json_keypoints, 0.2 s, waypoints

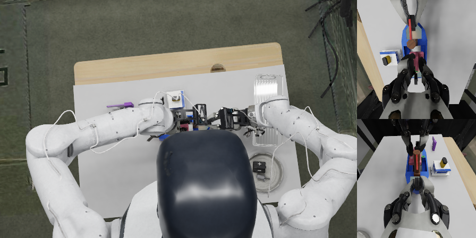R 321 -95 99, -1 94 -34, 100 1 -1, 11. L 315 -6 120, -1 -39 -92, -100 2 0, 8. Camera 93 29 1625, 16 -1 -99, -9 -100 0
{"right": {"points": [321.7, -208.2, 139.9, 305.6, -95.6, 98.8, 336.2, -95.4, 98.7]}, "left": {"points": [315.7, 40.9, 229.9, 300.9, -6.1, 119.6, 328.6, -6.6, 119.6]}}

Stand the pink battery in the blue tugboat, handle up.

{"right": {"points": [321.7, -208.2, 140.0, 310.9, -95.5, 98.8, 330.9, -95.4, 98.7]}, "left": {"points": [317.5, 35.9, 222.4, 307.0, -9.3, 111.3, 327.0, -9.5, 111.3]}}
